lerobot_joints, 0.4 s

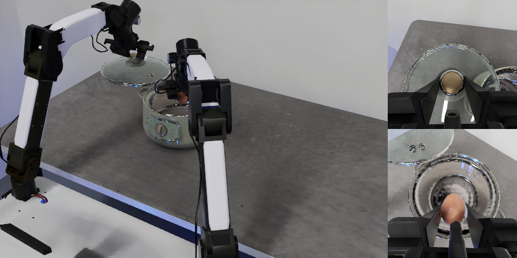R joints 40 122 117 -44 -2 -3, 441 61 168, 46 43 -78, 68 -73 0, 42. L joints -5 115 117 -54 -10 -11, 522 293 214, 58 13 -80, 19 -98 -2, 45. Camera -586 -576 842, 72 42 -55, 50 -86 0
{"right_j1.pos": 40.1, "right_j2.pos": 121.9, "right_j3.pos": 116.9, "right_j4.pos": -43.7, "right_j5.pos": -2.2, "right_j6.pos": -3.3, "right_grip.pos": 48, "left_j1.pos": -4.8, "left_j2.pos": 114.6, "left_j3.pos": 116.9, "left_j4.pos": -54.3, "left_j5.pos": -9.6, "left_j6.pos": -10.9, "left_grip.pos": 51}

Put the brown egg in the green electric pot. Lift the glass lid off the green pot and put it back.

{"right_j1.pos": 40.4, "right_j2.pos": 132.7, "right_j3.pos": 127.1, "right_j4.pos": -40.8, "right_j5.pos": 0.2, "right_j6.pos": -0.3, "right_grip.pos": 36, "left_j1.pos": -4.6, "left_j2.pos": 113.8, "left_j3.pos": 117.6, "left_j4.pos": -52.4, "left_j5.pos": -10.2, "left_j6.pos": -11.0, "left_grip.pos": 40}
